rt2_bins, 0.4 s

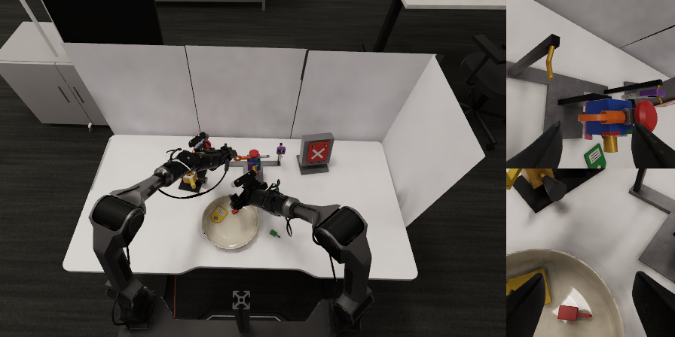R 357 26 110, 52 52 -68, 66 -75 -7, 64. L 454 70 184, 59 -53 -62, 6 -73 68, 49. Camera -153 -35 1028, 55 2 -83, 5 -100 1

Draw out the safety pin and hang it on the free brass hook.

0 146 107 135 147 107 79 70 128 128 128 128 128 128 132
